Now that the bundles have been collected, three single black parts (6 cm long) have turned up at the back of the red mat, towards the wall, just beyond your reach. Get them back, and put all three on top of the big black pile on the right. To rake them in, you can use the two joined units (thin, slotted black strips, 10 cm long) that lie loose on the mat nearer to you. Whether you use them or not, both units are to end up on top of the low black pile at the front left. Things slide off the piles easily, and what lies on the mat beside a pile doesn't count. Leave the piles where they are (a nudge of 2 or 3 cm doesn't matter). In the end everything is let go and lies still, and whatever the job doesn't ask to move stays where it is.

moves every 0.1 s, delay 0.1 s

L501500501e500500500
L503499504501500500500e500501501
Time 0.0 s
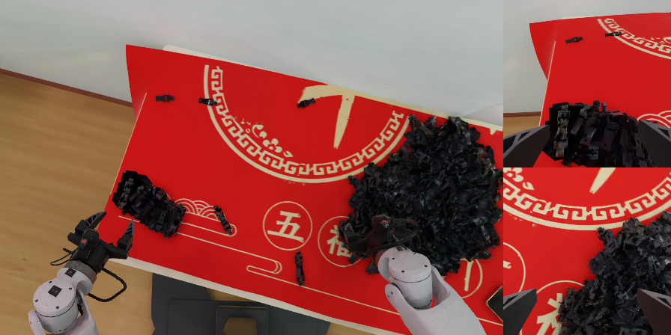C577 R576772276491583554598497521080e614691175 L418771281524559577596499471080e427758160

L506499508502500500500e500501503
L509498512504501500500e499502504
L512497516505501500500e499502506
L515496519505501499500e499503508
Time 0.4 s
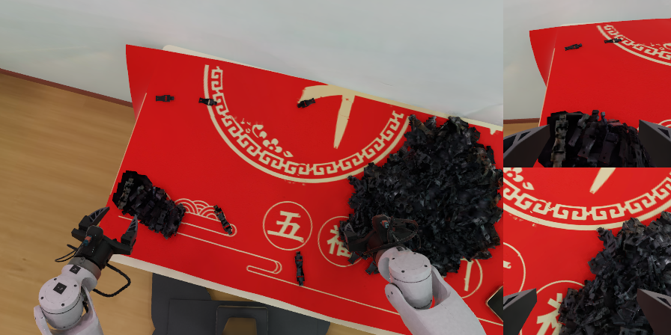C577 R576772276491583554598497521080e614691175 L421770285524556579596501471080e427758161

L519494522506501499500e498504510
L520493525507501499500e498504510
L524493526508501498500e498504511
L526492527508500498500e499504511
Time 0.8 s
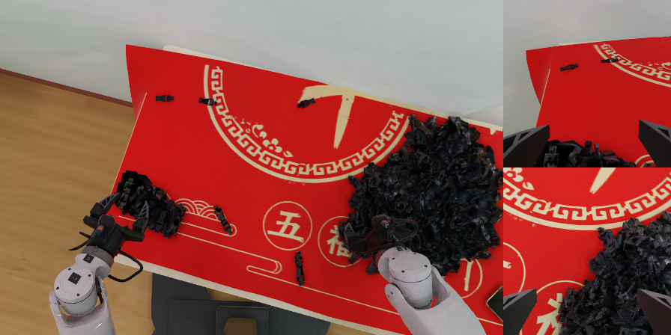C577 R576772276491583554598497521080e614691175 L428768294525548584596502470080e427759164

L530491526508499497500e499504512
L532489526508499496500e498504513
L534490525507499496500e498504514
L535490524507498495500e499504515
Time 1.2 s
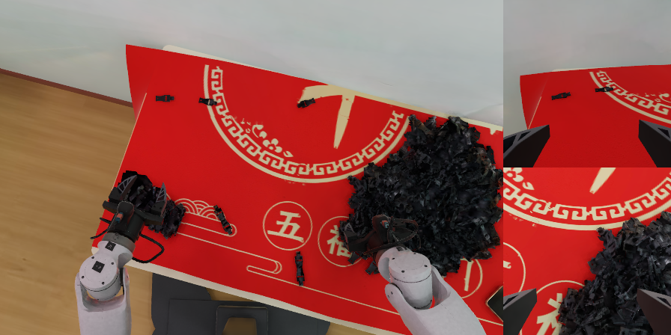C577 R576772276491583554598497521080e614691175 L440764305525537590596501473080e427761169

L537491521506497494500e499503514
L537493518505497494500e498503514
L538494515505497494500e498503515
L537498511503496493500e499502515
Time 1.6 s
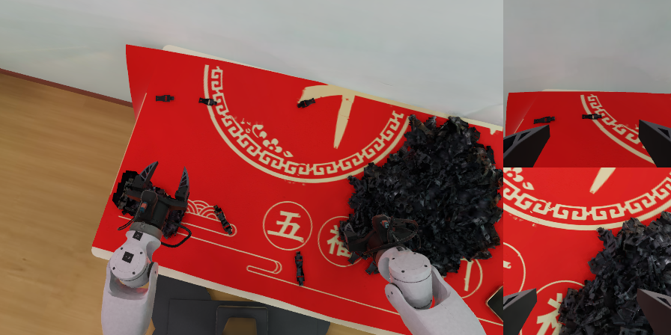C577 R576772276491583554598497521080e614691175 L454760313522526594598494479080e426762175

L536502507501495493500e499502515
L535506503499495494500e499502515
L535510499497495494500e498501515
L533514496496495495500e498501515
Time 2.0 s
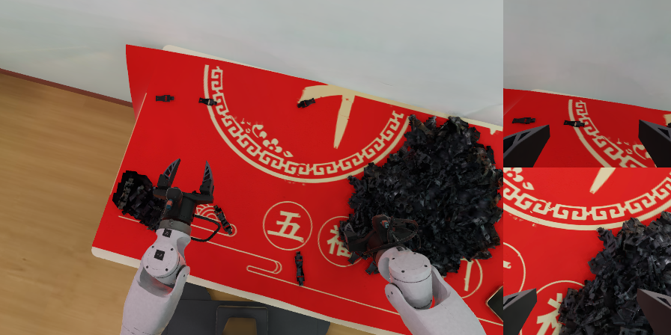C577 R576772276491583554598497521080e614691175 L467762316516524596598484488080e426763181

L531518492495495496500e498501514
L527522487494494497500e498500513
L525525483493494498500e498500513
L523528480492495499500e498500513
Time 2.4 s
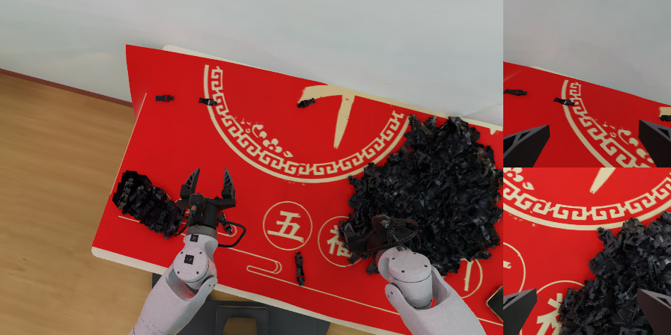C577 R576772276491583554598497521080e614691175 L478770311507532595597478500080e426763186

L519530477491495501500e497500513
L514531474490495502500e497499512
L511530472490495503500e498499511
L507530471491495504500e498499511
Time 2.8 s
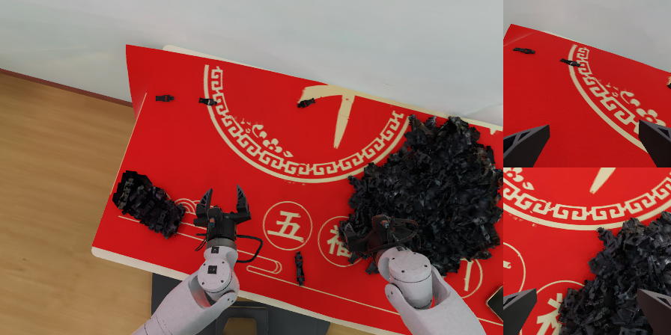C577 R576772276491583554598497521080e614691175 L485783301499545589597479512080e425763191

L505528471491496505500e498499510
L501527472491496505500e498499509
L499523473492496505500e498499508
L496521474493497506500e498499507
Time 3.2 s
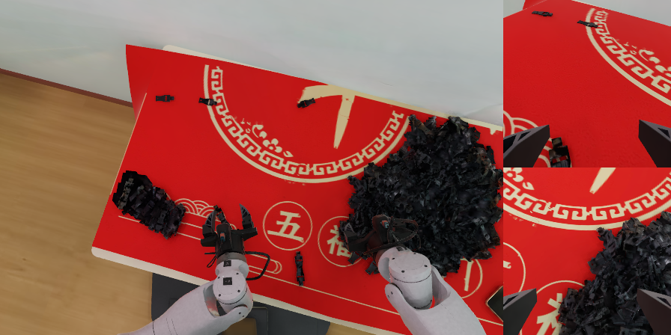C577 R576772276491583554598497521080e614691175 L486795288489556582597488522080e425763195

L496518477494497505500e498499506
L495515481495497505500e499499506
L495511485496498504500e499499505
L496508489497499503500e498499503
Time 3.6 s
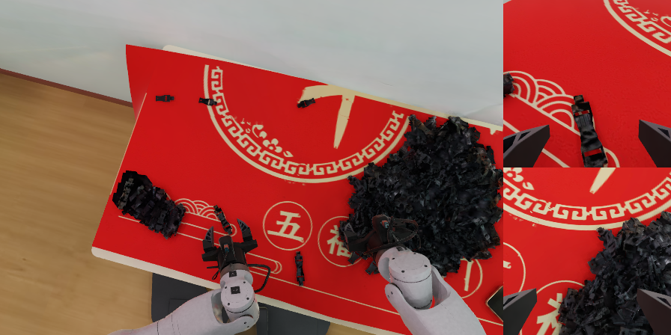C577 R576772276491583554598497521080e614691175 L484802279481562576596497527080e424763197

L497505494e499499502
L498502498e500500501
hold
hold
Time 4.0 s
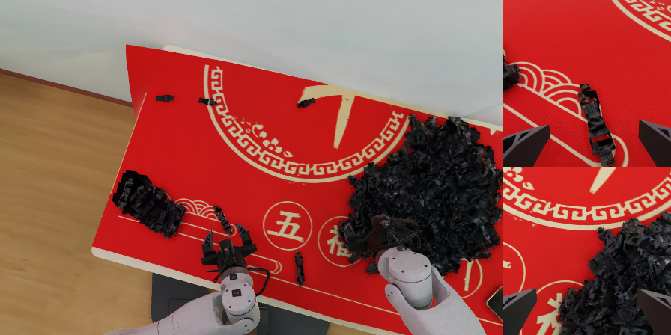C577 R576772276491583554598497521080e614691175 L483804277479563575596499527080e424763198

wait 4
R494505494503501501465 L500510501503496502474
R487509487505502501465 L501520502506493503474
R476519473507502502478 L504521500505495502486e521505489
R482514480505501502495e498495493 L504511499503498501500e510503494
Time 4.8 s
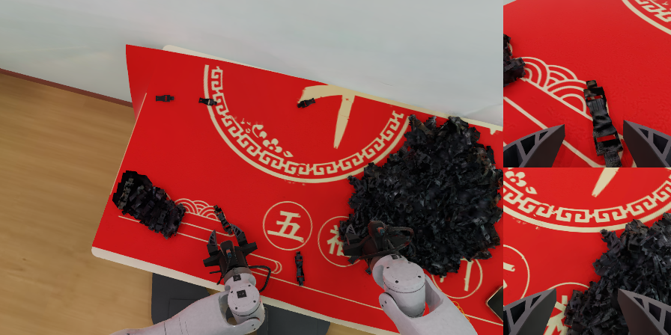C577 R572774274492579561598496519048e614690173 L482808278473558577594500533056e427763197

R479519472504502502500 L502512497502497501500
R470522469513504502500 L502510501503498501500
R456534452512504505500 L502509501
R453536449511504506500 L502504501501501500460
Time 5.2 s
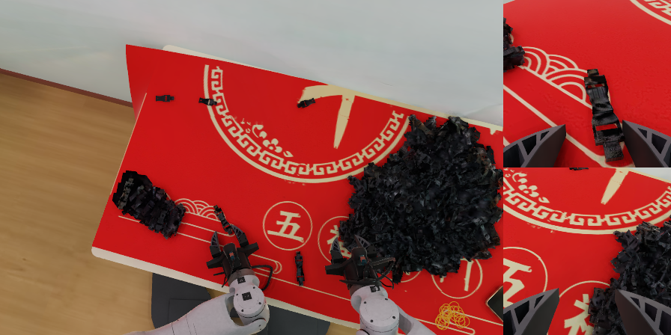C577 R563781264494567574599495513045e614692175 L482813277469555578593500537055e431764196

R452536449512503505500 L502501501501501500460
R457538454508502504500 L502501500500500500461
R460540459505500504500 L501500500500500500479
R470533471503499503500 L501501499500500500480
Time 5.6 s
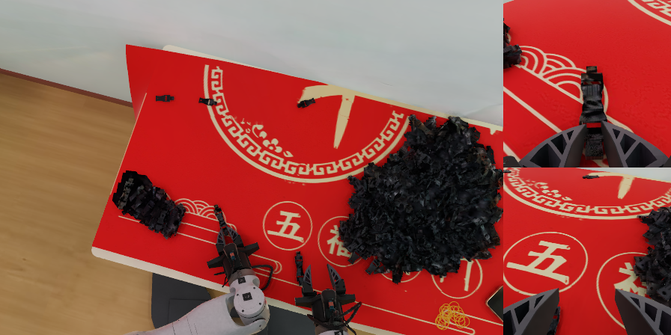C577 R546794247496552586600498506045e613711194 L483814277469554578593500536022e431764196

R476530477500499502500 L501501500500500500480
R486520486 L499494504
R489513491e493517492 L498488508
R496506497e499508486 L496482512e503501490
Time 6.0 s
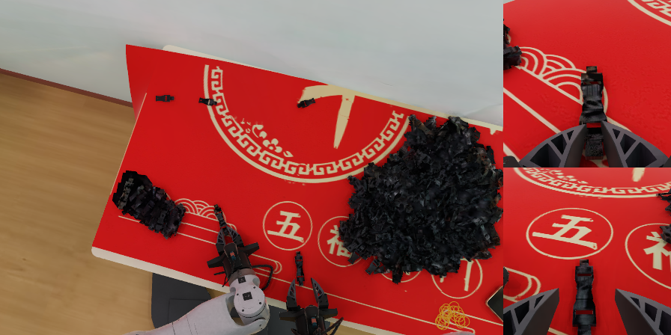C577 R538804239494550586600500506045e606726201 L483812278469554578593500536022e431764196

R500502500 L495480514e505502486
L497487507
L499490505
Re501500492 L500495503e505501491
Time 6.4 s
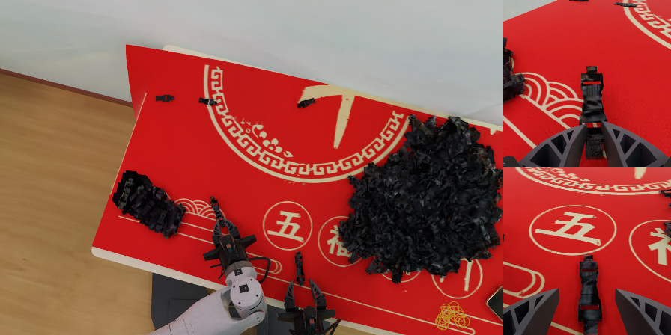C577 R537805238494550586600501506045e606728198 L481806282469554578593500537022e432764193

Re501500492 L500499501e506501490
L502502498
L502500500
hold
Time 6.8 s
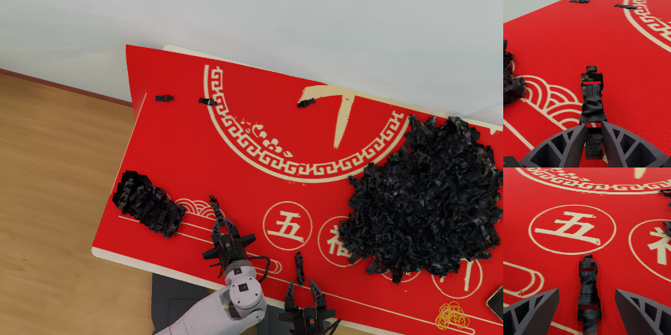C577 R537805238494550586600501506045e606728196 L480805283469554578593500537022e433765191

L502499500
L502499500
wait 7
R500509504500500499495 L499493506498504504490
R501517508500500499495 L499485512497509509490
R499517509 L495474524496514516490e497499507
R499514508 L494469530494519522490e497499510
R499511505e498506493 L493470535493521524490
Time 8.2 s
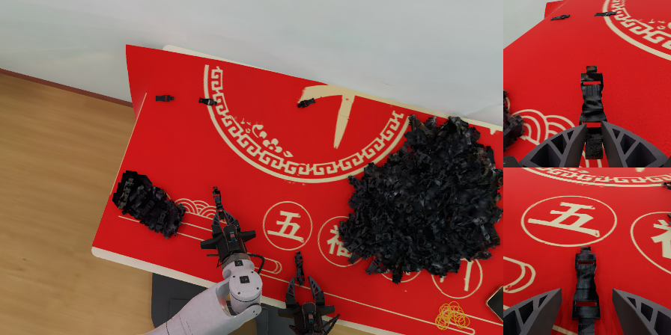C577 R538811241495550586600499507041e604730197 L480798289473554580596521518021e431764195

R500508503e499505490 L493472539494524527490
R501505500500501500460 L491476542495524529490
R500501500500500500460 L492481542496524529490e462468568
R499500500500500501475 L492485543496525530490
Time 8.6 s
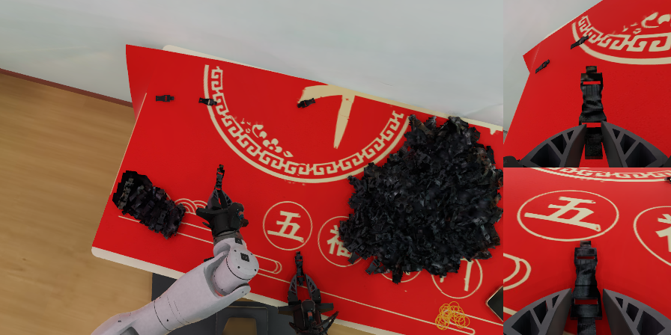C577 R538814242495550587600499507023e604732195 L480790303481555582580556480021e424758210

R499500500500500501479 L486480548499526533490
R500500500500500500479 L483477552501525533490
R501500499500500500479e501500492 L485479552501525533490
R501490499e505494490 L486481552502525532490
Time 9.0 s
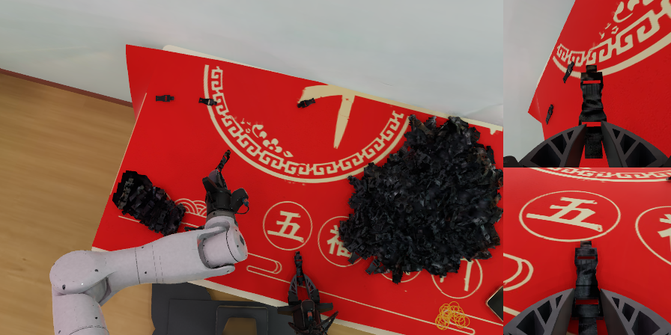C577 R538814242494550587600500507021e604732195 L478789317490555583536580451021e413729243

R501479500 L489482551503525532490
R499477501 L491487547502524532490e538424528
R500481501 L493488546502525532490e549430521
R500489501 L494485548504526533490
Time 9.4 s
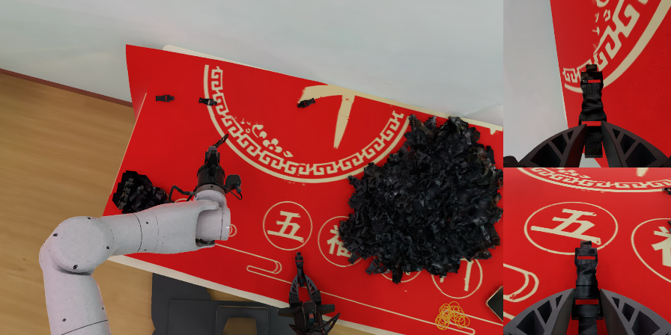C577 R538807241494550586600500507021e606729192 L475788334498554584478582447021e422699257

R500496501 L493489546504525532490
L494495543504525532490
Re501500493 L494497542505525532490
Re501500492 L495500541505525532490
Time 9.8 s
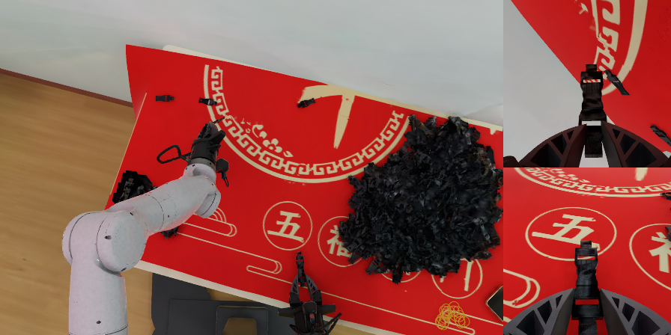C577 R538805242494550586600500507021e607727192 L472787351506551586427561469021e440687260

L495502540505525532490
L495506536504523529490
L495508532504521526490
L496508526504516521490
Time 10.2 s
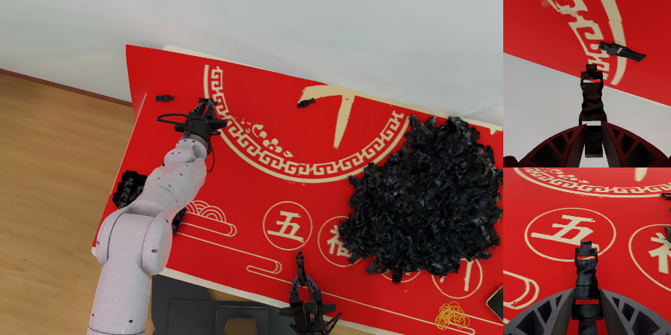C577 R538805242494550587600500507021e607727190 L470788367515550585403524503021e451694260

L497508520504513517490
L499506513502509511490
L499505508501505507490
L500502504501503503490
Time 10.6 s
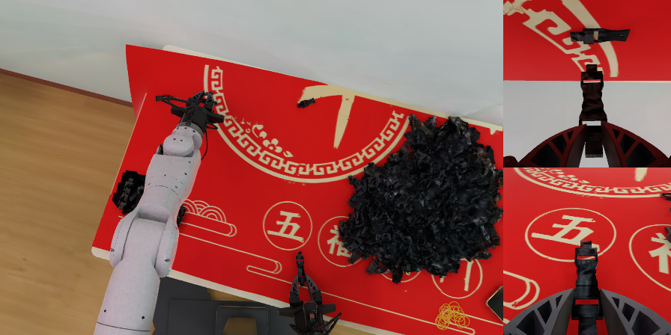C577 R538805242494550587600500507021e607727190 L469790375518550585402502520021e452704259

Re500500495
Re500500495
hold
hold
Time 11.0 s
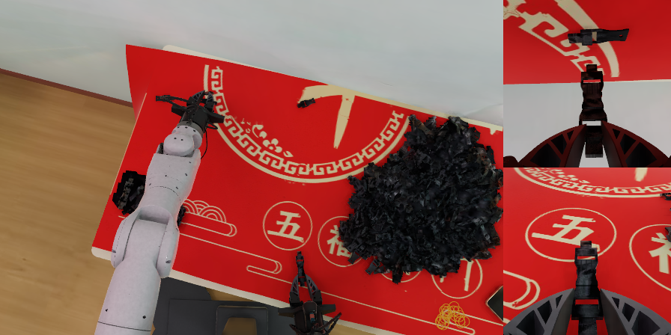C577 R538805242494550587600500507021e607727189 L470791375519550585402500522021e452706258

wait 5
R501493508500497495490 L498507502
R501485517500494490490 L497514503500499500490
R502473534502489482490 L497517499
R503466545503485475490 L498515497
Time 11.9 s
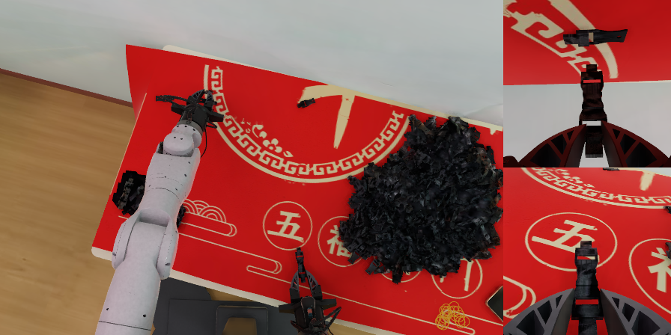C577 R538801246494551586598488515021e608724190 L469793376519549585402500521021e451710258

R504466556505482471490 L497509493
R504469560505480469490 L496506489
R505476562505480468490 L499502487499495500490
R505481562505480468490 L503501485498491500490
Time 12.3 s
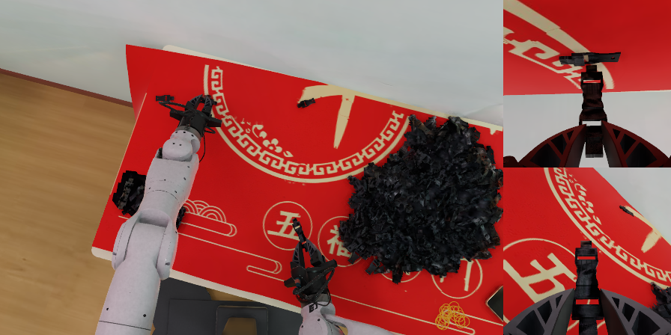C577 R539790268492551585575446540021e611718196 L467797373517549585402499519022e452710258

R505486563506480468490 L507501483498489500490
R504488563506480468490 L508500483498487500490
R504492561505480467490 L509500484498487499490
R504494560506480467490 L510500484498487499490
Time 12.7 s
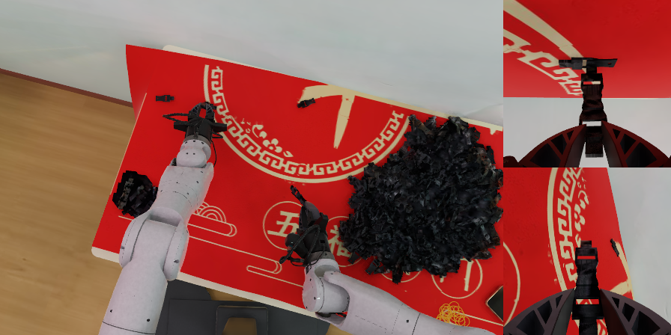C577 R541785293489551586525418552021e609716205 L467797367501551586400500501022e458704258

R504497560506480467490 L509501484498487500490
R505500560505480466490 L512501484498487499490e509496498
R504501560505479467490 L512500485498487499490e506499498
R504501560505479467490 L511501485498487499490
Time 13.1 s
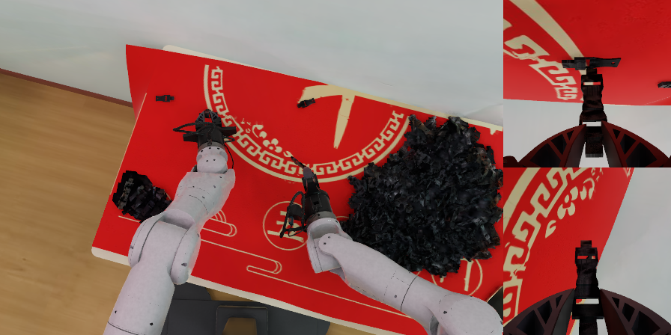C577 R543785317488550586467417544021e603712221 L470797361484553583402499481022e463702257

R505503560506480466490 L512500486498487499490
R504503561507479466490 L514501485498487498490
R504506560506479466490 L515501486498488499490
R505505560506480466490 L515502486498488499490
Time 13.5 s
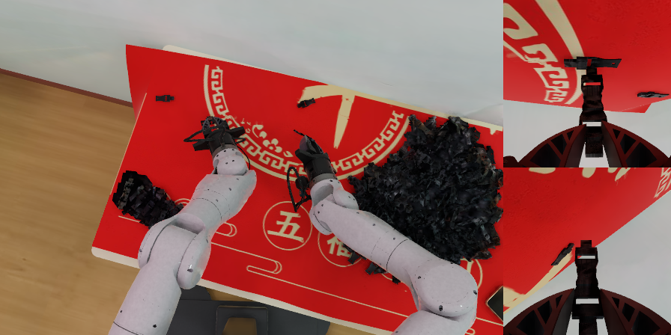C577 R545787342485550585420443520021e592707236 L472796356468555577408500462022e467703255

R504506556506481468490e454499533 L517503481499493499490e505504497
R504507553506482471490e451507528 L517503476499498499490e501491501
R503507543505485476490 L514504473498499498490
R503507533504489480490 L513500476
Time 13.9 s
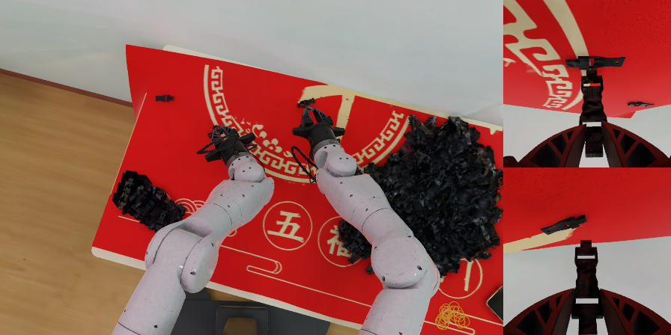C577 R546789364483550585402482492021e575708248 L478797348462556573411500454022e470704253

R501506521503493487490 L515500475
R500503515502495492490 L515500475
R500503507500497496490 L513500477e497495502
R500500502 L512500480e495498503
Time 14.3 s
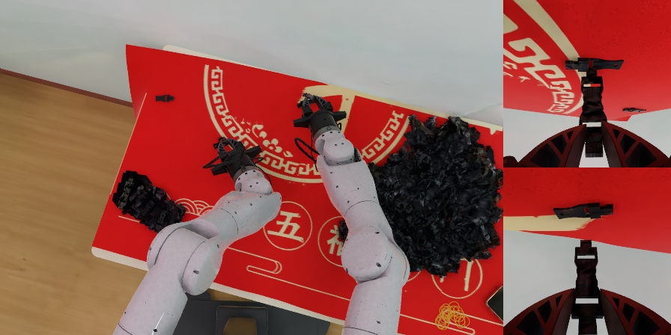C577 R547791372483550585402499481021e564715251 L483796338462556573411500454022e472699253

L506499487
L503494493
L499482501
L495473506
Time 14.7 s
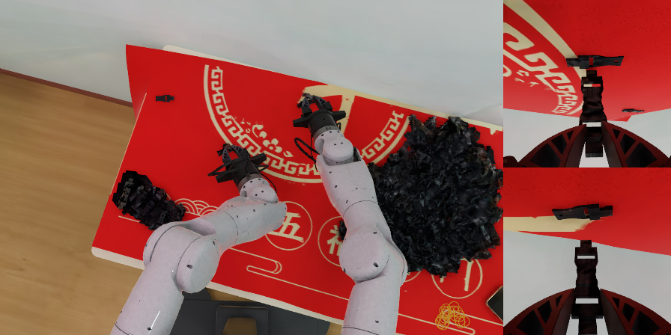C577 R547792372483550585402499481021e563715251 L486795334463557573411500454022e470696254

L475479524501506501490e469482512
L458491537502511501490e454491515
L441501542501511500490
L442502544502513501490
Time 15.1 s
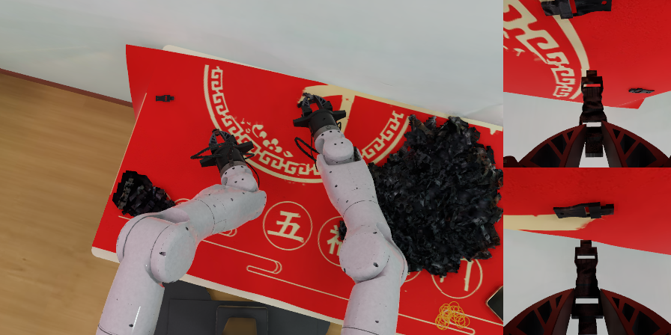C577 R547792372483550585402500481021e563715251 L476789345472555578406501466022e458691258

L439502545503512501490
L439503545502513501490
L442504542502512501490
L445503539503510501490
